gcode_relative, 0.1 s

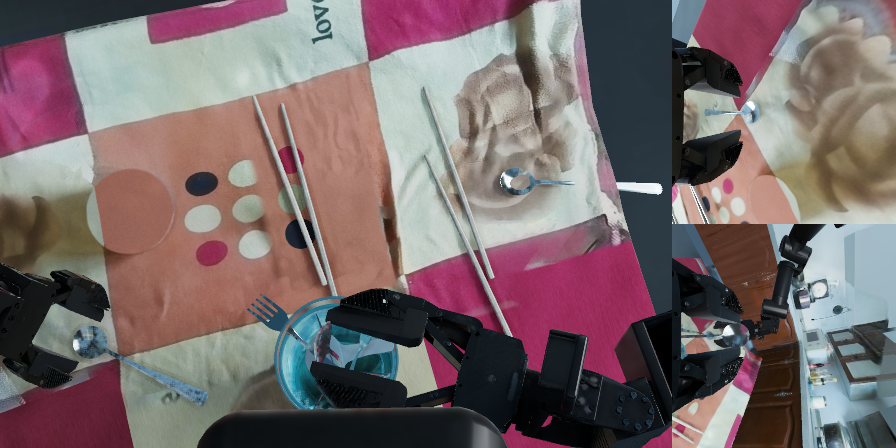R 202 -16 306, 50 86 -9, 84 -51 -20, 38. L 297 250 38, -24 -29 -93, 75 -66 2, 50. Camera 151 -6 1143, 18 -5 -98, -26 -97 0

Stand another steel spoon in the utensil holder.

T1 G91 G1 X0.6 Y0.2 Z-18.6 A0.0 B0.0 C0.0 S14.7
T2 G91 G1 X0.4 Y0.8 Z-5.6 A0.0 B0.0 C0.0 S50.9
